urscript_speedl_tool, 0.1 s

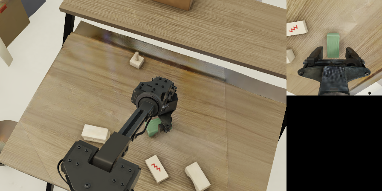R 36 786 341, 0 100 1, -35 -1 94, 54. Camera 847, 0 89 45, 100 0 0

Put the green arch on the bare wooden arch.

speedl(in_tool([0.000, -0.002, 0.010, 0.05, 0.06, 0.00]), a=5)
rq_move(11)
